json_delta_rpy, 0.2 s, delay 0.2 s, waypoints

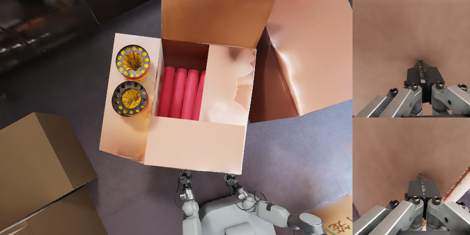R 423 13 397, 90 29 -32, 39 -87 31, 0. L 514 266 419, 92 -10 -38, 6 -92 39, 0. Camera 723 268 1794, 8 -2 -100, -24 -97 0

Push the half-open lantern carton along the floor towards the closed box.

{"right": {"position": {"x": 9.6, "y": -8.2, "z": 5.5}, "rotation": {"roll": 0.3, "pitch": -0.9, "yaw": -0.2}}, "left": {"position": {"x": 2.5, "y": -5.3, "z": 3.6}, "rotation": {"roll": -0.6, "pitch": -1.7, "yaw": -0.5}}}
